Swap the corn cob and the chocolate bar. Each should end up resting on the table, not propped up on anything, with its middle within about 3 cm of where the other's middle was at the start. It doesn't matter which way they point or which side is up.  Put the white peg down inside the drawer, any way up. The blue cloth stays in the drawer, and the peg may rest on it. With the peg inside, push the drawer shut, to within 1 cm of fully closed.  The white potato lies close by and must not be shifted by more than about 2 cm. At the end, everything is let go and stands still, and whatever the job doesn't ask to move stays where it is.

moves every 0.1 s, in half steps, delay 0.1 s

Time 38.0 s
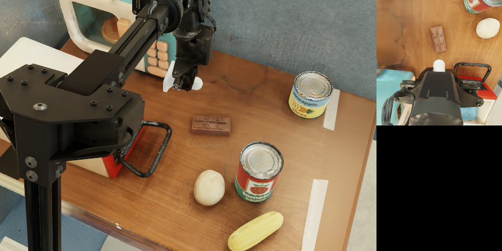C555 R497621355500600499528501596019

R425502480502502500490
R425502480502504500490
R423504480502504500490
R425502480502504500490
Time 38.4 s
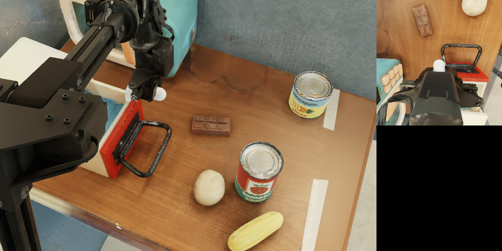C555 R483621350501600499533501595019

R427512478502504500490
R429520478504504500490
R435522480
R457514490
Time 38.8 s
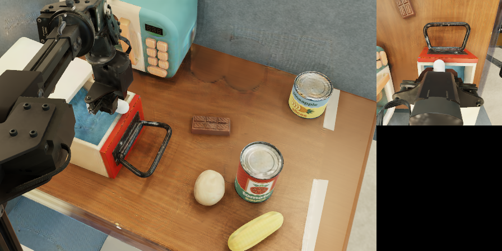C555 R470623345501600500537500593019

R478524497502500502490
R488534499
R490538497
R490534497
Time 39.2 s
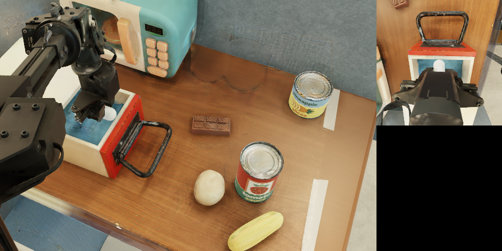C555 R467626345501600502537498593019

R490530497
R490528497
R488526497
R488526499498502500490
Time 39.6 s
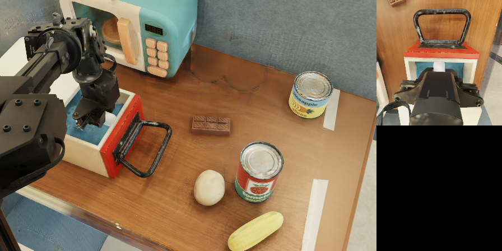C555 R466629345501600503537497593019

R490526499
R490524497
R492518498498500502514
R492512498500500502514
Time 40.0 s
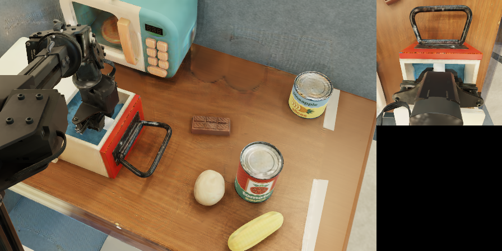C555 R466632345501600502538498592019

R494510500500500500511
R494510500
R494510500
R494510500
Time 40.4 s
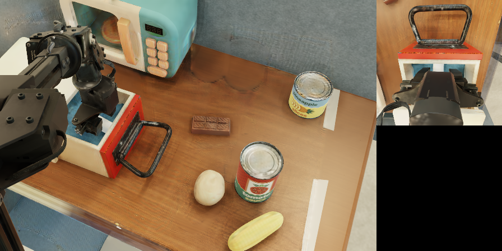C555 R465633345500600502538498592031

R494508498
R498506498
hold
hold
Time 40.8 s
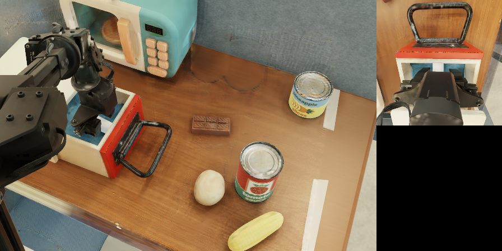C555 R465633344500600502538498592031

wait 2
R500470500
R500442498
R527424491
R553414487
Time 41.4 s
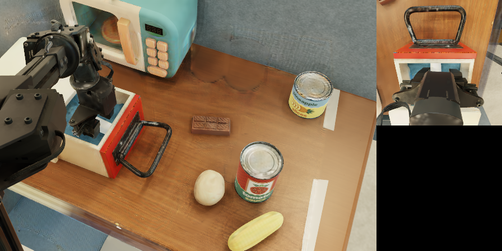C555 R465630343500600499537501593031

R569442482
R579472480504504500500
R578488474
R551490483
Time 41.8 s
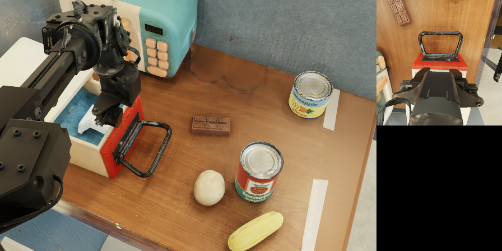C555 R476621340499600502536498593031

R549494479
R564494473
R578496470
R551494481
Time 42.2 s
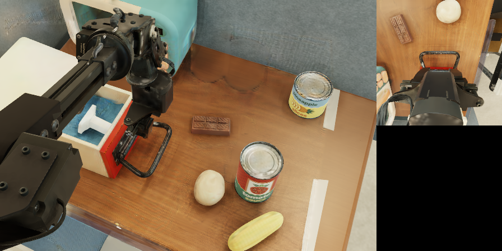C555 R487621336499600500536500593031

R535520484
R535544484
R537548482
R527528487
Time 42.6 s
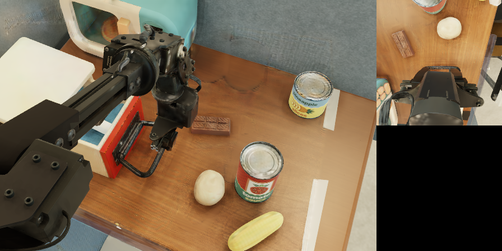C555 R494625333500600503537497593031

R512526493
R506532496
R504534494
R504528496
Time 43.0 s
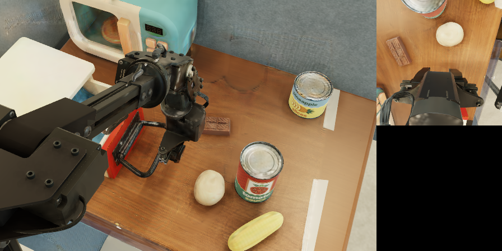C555 R496632333500600502537498593031

R504522496
R504518496
R504514496
R504514498
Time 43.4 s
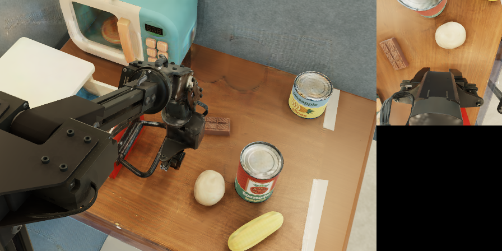C555 R496636332500600502537498593031

R504514496
R504516496
R504508498
R504504498
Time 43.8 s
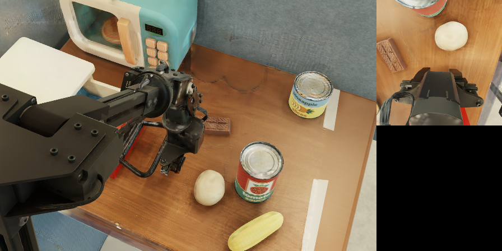C555 R496639332500600502537498593031

R506500498
R506500498
R504500498
R504500498
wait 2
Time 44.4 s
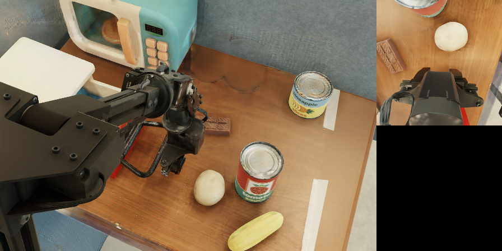C555 R496639332500600502536498593031

R482500507
R461500516
R443500523
R426498528
R443498521
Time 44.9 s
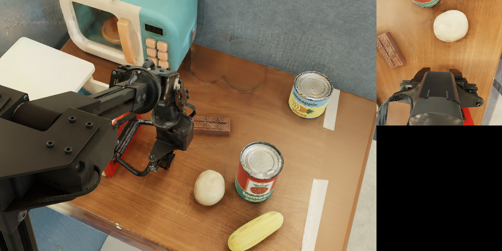C555 R491639334502600502540498592031

R445498523500494502500
R445500523
R443500523
R457496518
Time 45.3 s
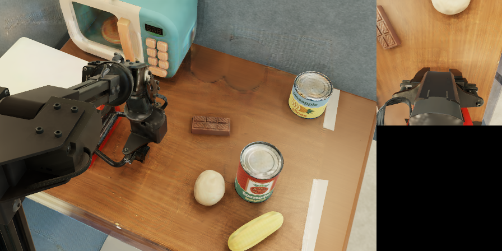C555 R482640338502600502539497592031

R465496514
R465496512
R463496514
R465496514
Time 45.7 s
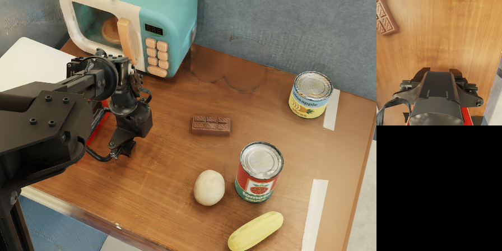C555 R477640340502600502539497592031

R469496512
R471496510
R471496510
R471496510
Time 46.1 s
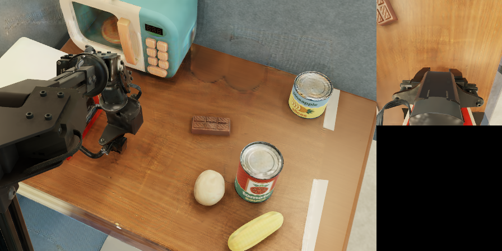C555 R474640341502600502538497592031

R475496509
R482496507
R484494505
R486494505
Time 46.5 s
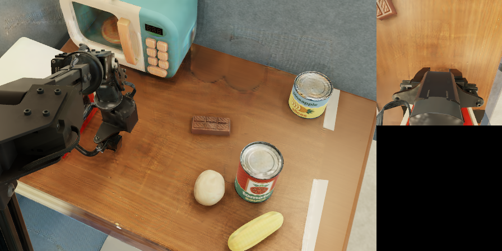C555 R472640342502600502538497592031

R486496503
R486496505
R488496503
R492498502
R492498504
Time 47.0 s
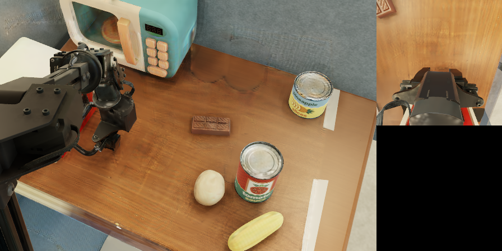C555 R471640342501600502538498592031

R494498502
R494498502
R494498502
R496498502
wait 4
R516488493502500500518
R535478486502500500518
R547456479498500500510
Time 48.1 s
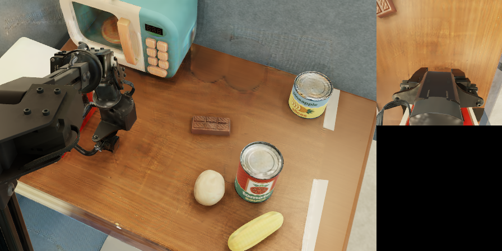C555 R471639342500600502537498593043

R559432475
R559418481
R555412487502506496500
R541446490502504496500
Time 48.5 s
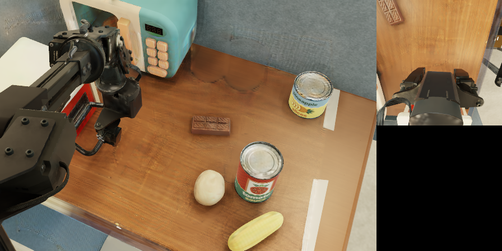C555 R474626339498600500535500594048

R534482492500506496500
R533500490496506496500
R531502490496504496500
R531502490498504496500
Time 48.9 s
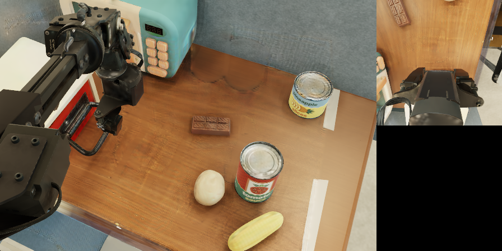C555 R475621340499600502535498594048

R531502490496506496500
R523502491
R512502495
R508502496
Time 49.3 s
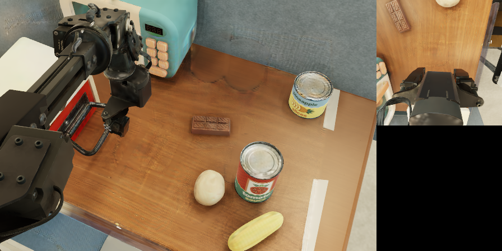C555 R478621339499600502538499593048

R504502498
hold
hold
hold
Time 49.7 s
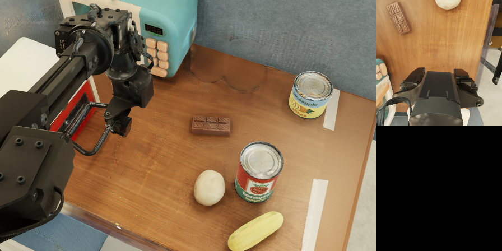C555 R479621339500600501538499593048

hold
hold
hold
hold
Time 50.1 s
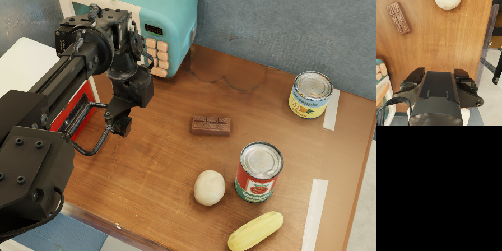C555 R479621339500600501538499593048

hold
hold
hold
hold
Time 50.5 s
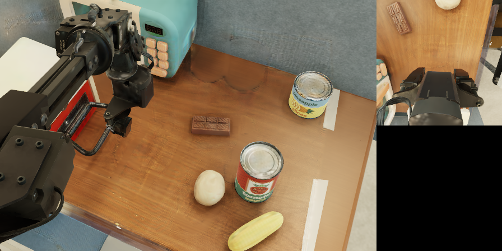C555 R479621339500600501538499593048

hold
hold
hold
hold
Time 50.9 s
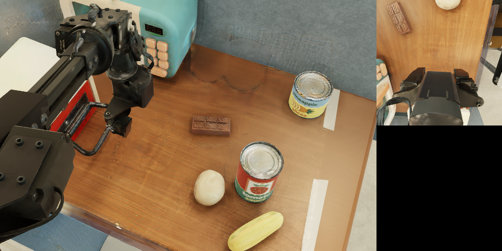C555 R479621339500600501538499593048

done
